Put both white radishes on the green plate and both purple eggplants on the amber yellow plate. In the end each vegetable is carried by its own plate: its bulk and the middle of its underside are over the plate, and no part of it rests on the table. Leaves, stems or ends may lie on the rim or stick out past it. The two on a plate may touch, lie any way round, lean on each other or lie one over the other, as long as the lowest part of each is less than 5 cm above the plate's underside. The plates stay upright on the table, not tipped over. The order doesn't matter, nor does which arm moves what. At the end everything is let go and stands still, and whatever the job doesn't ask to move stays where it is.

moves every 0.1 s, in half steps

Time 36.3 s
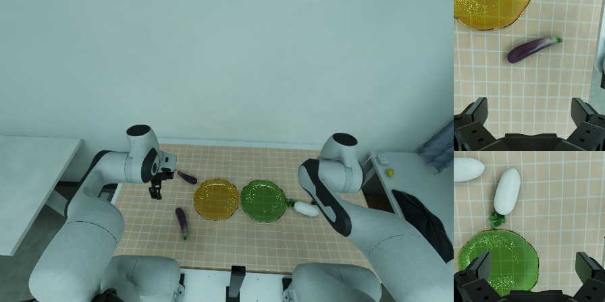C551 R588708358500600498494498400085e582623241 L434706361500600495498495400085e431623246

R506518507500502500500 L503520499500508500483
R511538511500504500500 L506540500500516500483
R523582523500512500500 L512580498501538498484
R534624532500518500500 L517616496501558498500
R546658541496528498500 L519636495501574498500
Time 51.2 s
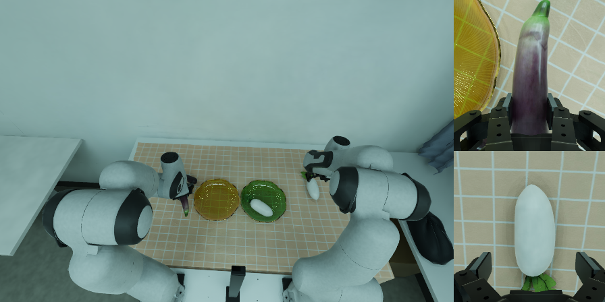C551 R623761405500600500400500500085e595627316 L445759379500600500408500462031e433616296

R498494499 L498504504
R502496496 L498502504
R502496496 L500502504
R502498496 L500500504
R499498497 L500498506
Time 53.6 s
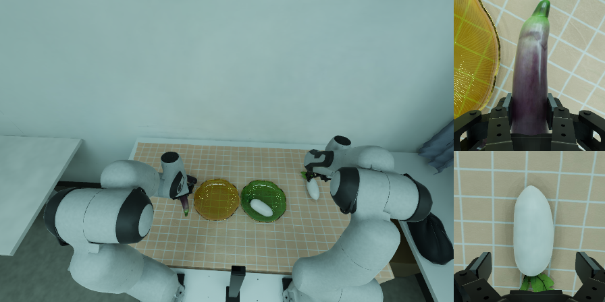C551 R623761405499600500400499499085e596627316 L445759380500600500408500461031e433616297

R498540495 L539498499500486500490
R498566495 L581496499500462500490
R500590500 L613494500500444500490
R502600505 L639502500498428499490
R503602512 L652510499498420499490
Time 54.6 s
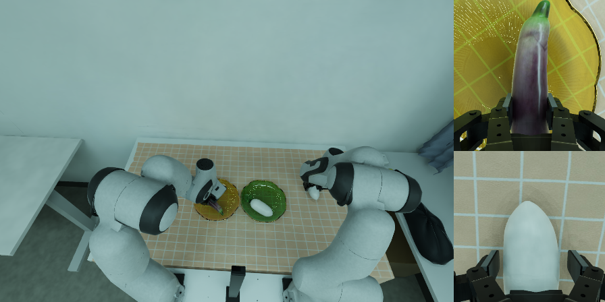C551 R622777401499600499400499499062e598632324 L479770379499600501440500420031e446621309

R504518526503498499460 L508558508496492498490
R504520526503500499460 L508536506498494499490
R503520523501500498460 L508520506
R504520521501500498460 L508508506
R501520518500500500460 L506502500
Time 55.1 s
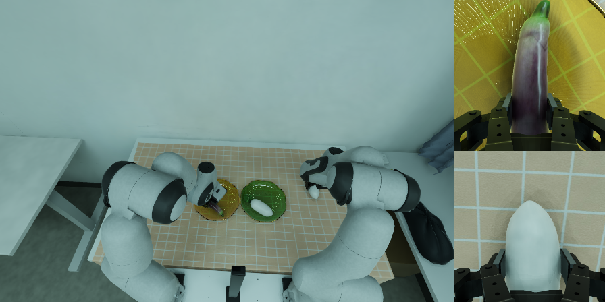C551 R623777403500600500400500499052e598633324 L479776380499600500441499419031e450625316

R500504511 L506504500499496497521
R498488506 L506504500499496497521
R496454500 L506504500499496497521
R492422499 L506504500501496498515
R482396492 L504480502
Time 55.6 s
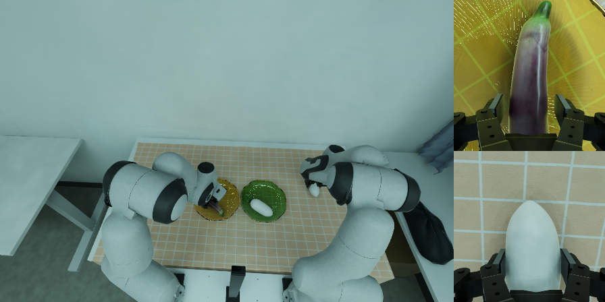C551 R623774405500600500400500498052e597632324 L479777380500600500442500418052e450625315

R474378485 L504458502
R470388479 L497412507
R472406473 L487368510
R480440470 L452362541500498500516
R485468468 L418370570500496500516
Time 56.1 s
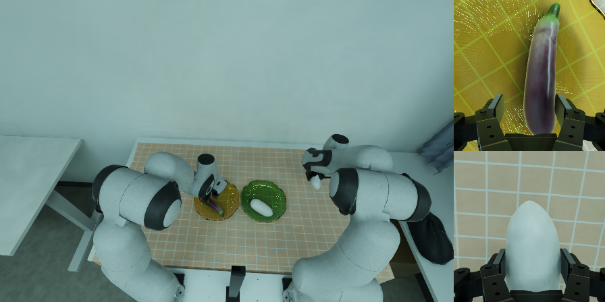C551 R620758407499600501400499496052e594626315 L479765385500600500443500418059e446622311

R490484467496506498490 L387414593500494500515
R492490468496506498490 L370460608499492502500
R493488471496506498490 L367496613497492501500
R493486475496506498490 L377518617496492500500
R494484478 L390530616495494502500
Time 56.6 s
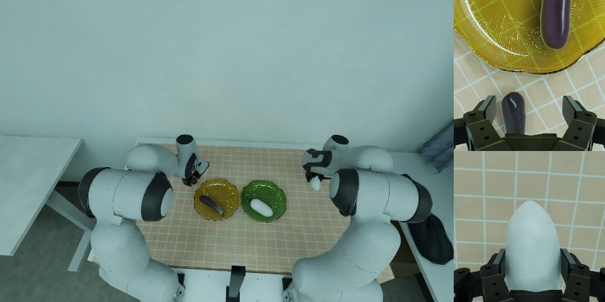C551 R619758404499600500400499498052e594625314 L456758406501600502448502415068e441622314

R498484484 L400532614495496502500
R500488489 L423526594
R503494493 L441518573
R505500498 L467506542
R504504502 L482496521
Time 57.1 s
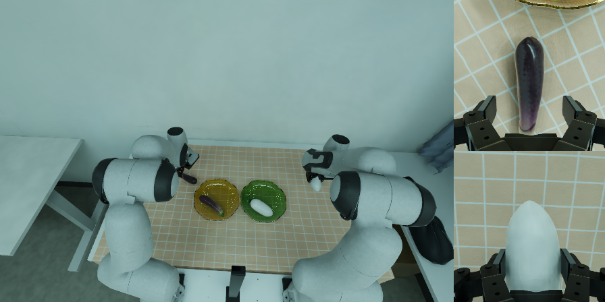C551 R618756402499600500400499499052e593624311 L443763421500600501449501414068e441629327

R503506503 L493488506
R502506505 L494484500
R502506505 L494484498
R500506504 L495486496
R500506504 L493486495
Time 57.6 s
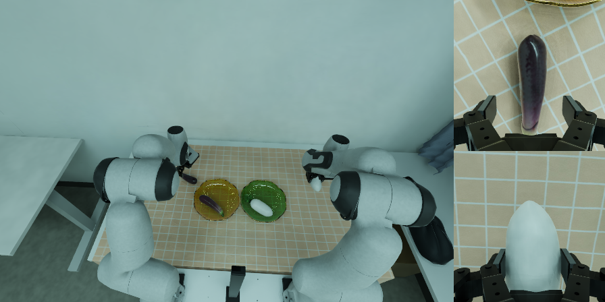C551 R619756402500600499400500499052e593624311 L443763422500600500449500414068e441630328

R500506504 L493488495
R500506504 L495490496
R500506504 L498492495
R500506504 L500492494
R502504505 L502492494
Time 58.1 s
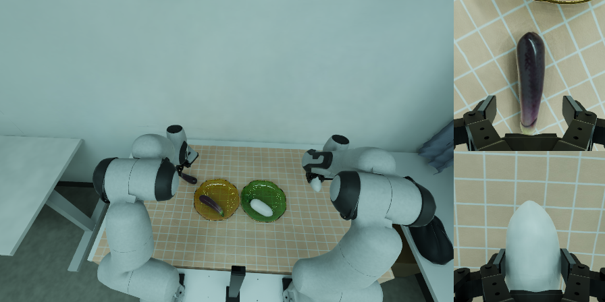C551 R619756402500600499400499499052e593624311 L442763422500600500449499414068e440630328

R502502505 L502494494
R501500507 L500496494
R501498507 L500500494
R501498507 L500502494
R500500504 L500502496
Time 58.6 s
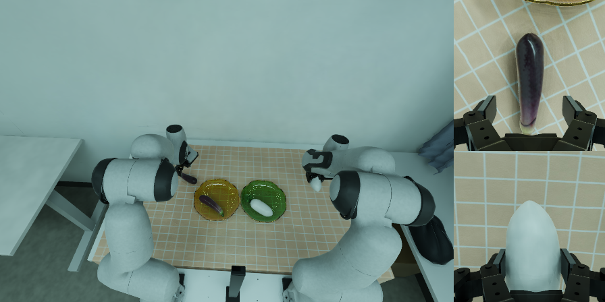C551 R619757403500600499400500499052e593624312 L443762421500600499449500414068e440629327

hold
hold
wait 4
R480498496502494501490 L504522500
R459498494502488501490 L508542497500502500500
R416496484502468501490 L509568495500504500500
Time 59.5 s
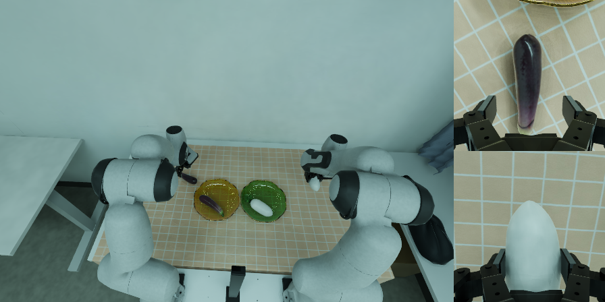C551 R616757403499600499400499496052e592624312 L443763420500600500449500414068e440630327

R381494473503450499490 L512592497
R356492461503430499490 L509602504
R345484450502418501490 L507604509
R348476444502412501490 L503586514
R355472443503410499490 L501568518
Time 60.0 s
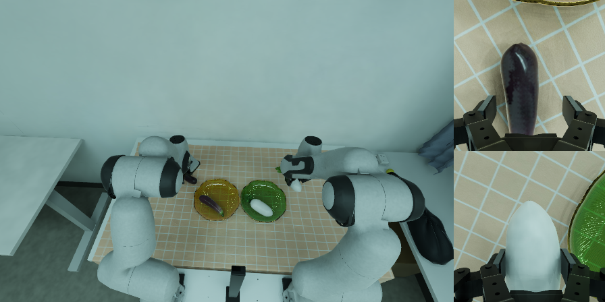C551 R587758401499600498411498455052e586623310 L444776417500600500448499415068e442634332

R359482443503412499490 L502544520500502500460
R357494444503414499490 L501528522501502498460
R378530449503432499490 L503520523501500498460
R399562455503450499490 L501520522501500498460
R445578466503470499490 L502520520501500498464
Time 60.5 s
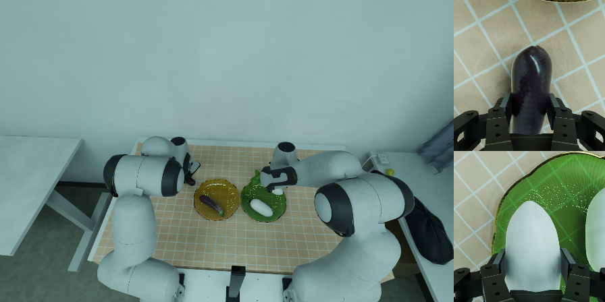C551 R561761394500600500438500422052e581622309 L444778417499600500447500415035e443635334

R479588478500482500490 L502522520501500498465
R503578488499492502490 L500522520500500500465
R513564495 L500522515500500500465
R514544497 L500496511
R512528498 L500472506
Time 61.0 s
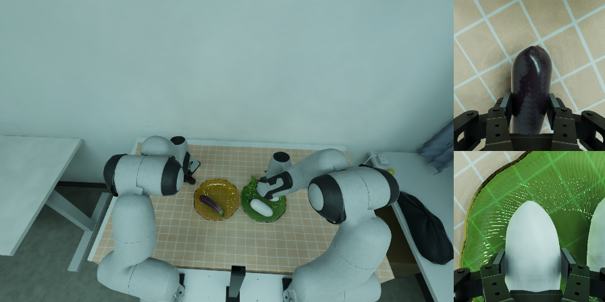C551 R559774392499600499442499419052e580626317 L444778420500600501447501415035e442635334

R508514501 L507430499
R507506503 L514390488
R507502503501498498521 L516378477
R507502503501498498521 L518376468
R506502500501500498521 L513410464
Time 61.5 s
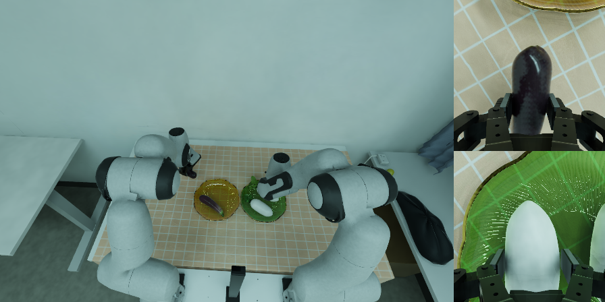C551 R559775392500600499442499418063e580627318 L447764422502600501446502416035e441631329

R506502500501500498516 L505446463498498506490
R504484500 L499476462495498507490
R503464499 L495490465495498507490
R503418497 L494492469497498507490
R506376492 L494488474497498507490
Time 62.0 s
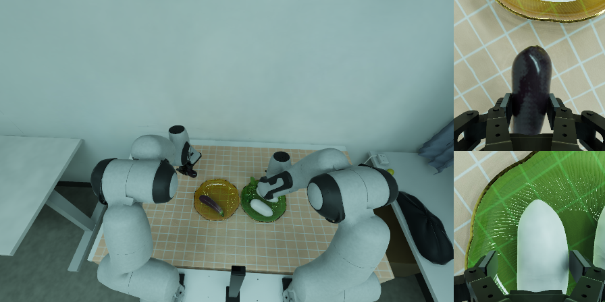C551 R559772394500600500442500418073e580626316 L448761420502600500446501416035e440628325

R522338474500500500512 L496486479498498506490
R536318457499498502512 L498484484
R558332435499496502512 L498486490
R573356416 L498490495
R569400414 L496498498
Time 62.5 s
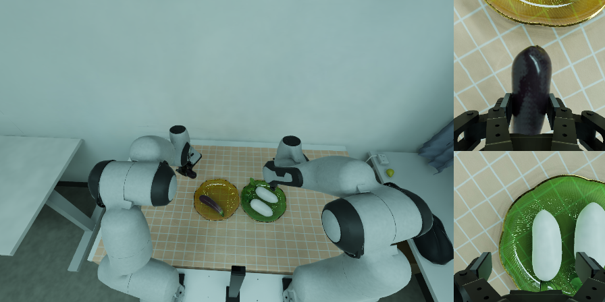C551 R565747392502600500442501419085e581618296 L447759417500600500447500415035e441627323

R558432418
R535464437 L499506502
R517482451498498506500 L501506503
R505492463498498506500 L502504505
R502496468498498506500 L502504505
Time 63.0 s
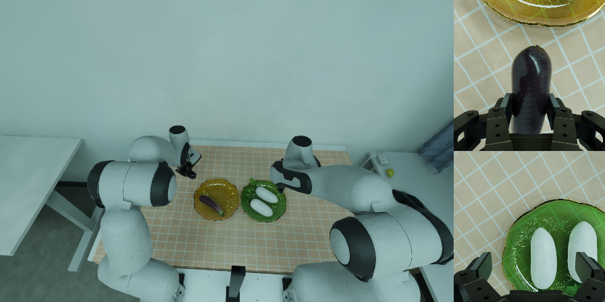C551 R572739386503600501441502419085e581615284 L447759417500600500447500415035e440627322

R501494472498496506500 L502504505
R501494472498496506500 L502504505
R502492475 L502504505
R503490482 L502504505
R501492487 L502504505
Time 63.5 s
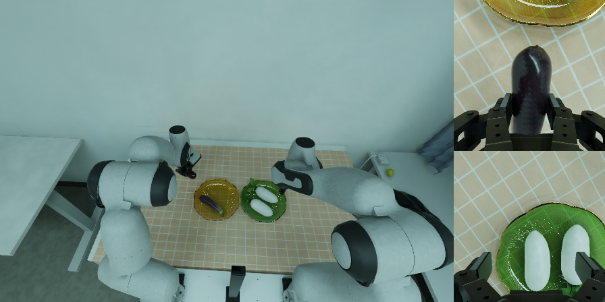C551 R573739382500600499443500418085e581615281 L447759417500600500447500415035e440627322

R498494495 L502504505
L502504505
R497502503 L502504505
R498504504 L500504506
R500504504 L500504506
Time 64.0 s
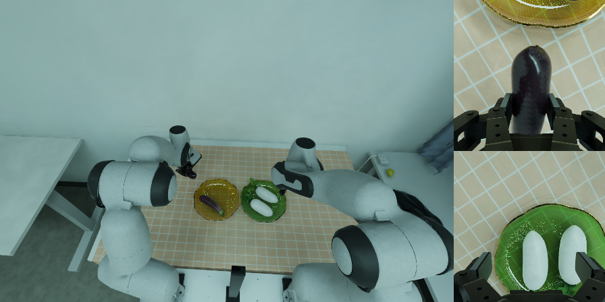C551 R572738382500600500443500418085e581615279 L447759417500600499447499415035e440627323

R500504504 L498504506
R500504504 L498502504
R500504504
R500504504
R500504504
R498504504
R498504504
R498504504
R498504504
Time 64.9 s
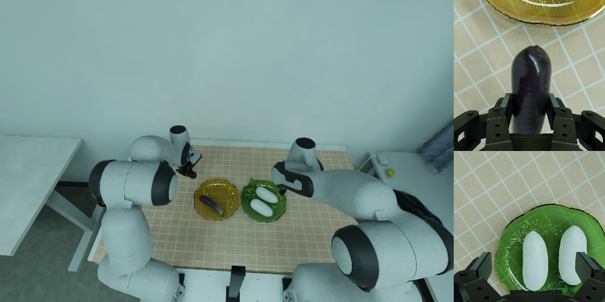C551 R573738381500600500443500418085e581615279 L447759418500600500447500415035e441627323

R498504504
R500502506
R500500506
R500498506
R500498504
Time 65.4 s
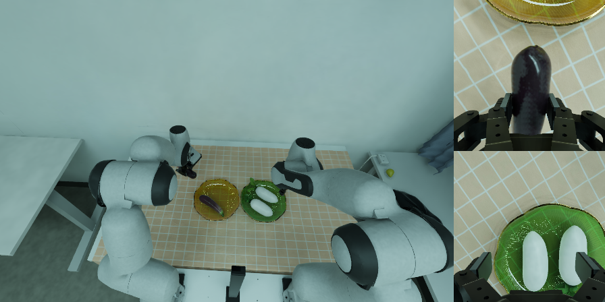C551 R572739382500600499443500418085e581615280 L447759418500600500447500415034e441627323

hold
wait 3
L521498487
L540498478
L582496454500502500490
L618492433500504500490
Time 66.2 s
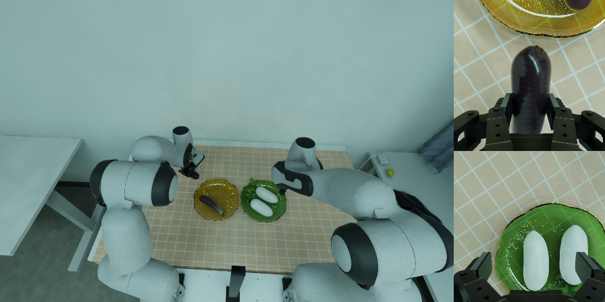C551 R573738382500600499443500418085e581615280 L453760416500600499446499416034e442627323

L646488412
L658480400502506501490
L657480395502506501490
L651484395502508501490
L632514404
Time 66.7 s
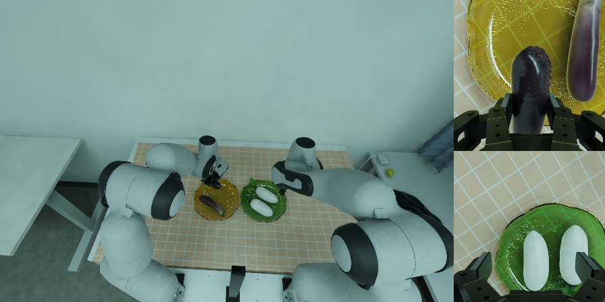C551 R573738382500600499443500418085e581615280 L484760400500600499442499418034e448625317

L616544415
L573568440
L539586464
L510584487
L498574499
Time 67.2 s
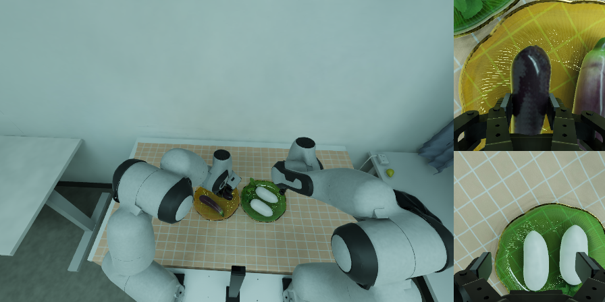C551 R573738382500600499443500418085e581615280 L497771390501600500441500419034e454627318

L497554503
L498538506
L499520508
L501510509
L501506509501498503521
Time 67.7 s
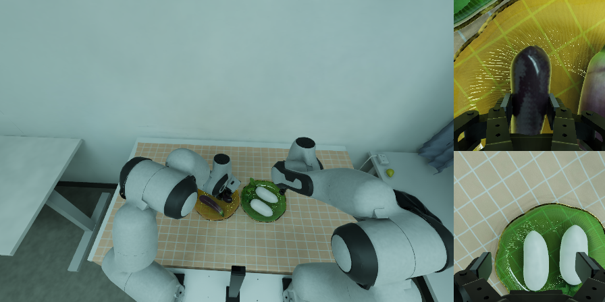C551 R573738382500600499443500418085e581615280 L496776390501600499441500419034e456630322

L501506509501498503521
L500506506501500503521
L500508506501500503515
L500488506
L500466504
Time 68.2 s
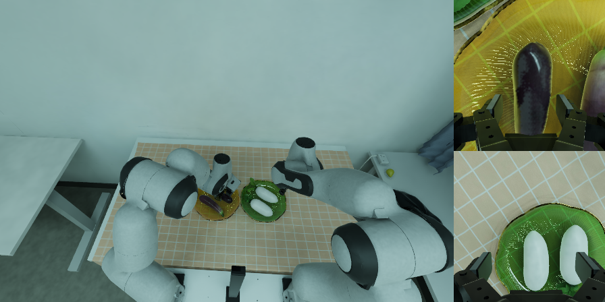C551 R573738382500600500443500418085e581615280 L496776391500600500441500419055e455629321

L499420502
L496376494
L476338479499500502530
L456314466500500500530
L429326448500500500529
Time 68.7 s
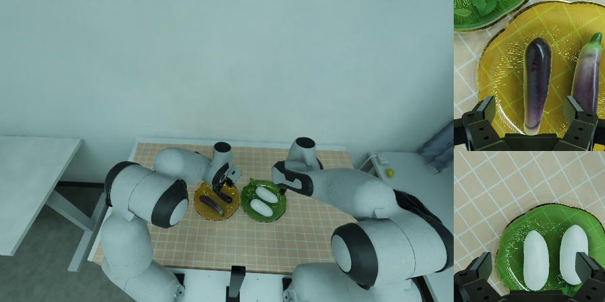C551 R572738382500600500443500418085e581615280 L496757393500600500442500418076e450624312

L409348433500500500516
L409392429
L420426433
L445460446
L468482458498506499500
